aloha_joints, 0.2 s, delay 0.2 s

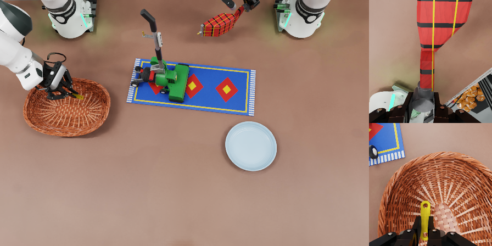R joints -99 76 86 -153 -75 124 -22, 398 -428 109, 8 38 -92, 95 -31 -5, 14. L joints -43 -24 -35 -155 -21 108 -8, 21 263 176, -25 35 -90, -82 -58 0, 31. Camera 844 27 1039, -33 -2 -94, -2 100 -2
[-0.756, -0.421, -0.610, -2.703, -0.366, 1.882, -0.144, 0.34, -1.728, 1.327, 1.510, -2.672, -1.312, 2.157, -0.381, 0.16]

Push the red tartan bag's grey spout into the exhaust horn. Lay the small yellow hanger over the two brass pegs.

[-0.755, -0.409, -0.609, -2.693, -0.362, 1.882, -0.151, 0.00, -1.728, 1.326, 1.506, -2.670, -1.311, 2.159, -0.385, 0.00]
